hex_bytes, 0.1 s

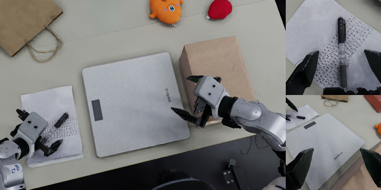R 97 675 170, -76 51 39, 47 2 88, 81. L -261 802 94, 35 83 44, 80 -1 -60, 81. Camera 822, 0 97 24, 100 0 0

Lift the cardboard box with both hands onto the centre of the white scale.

7B687D7977CA82182400085B80B7B9801815807000
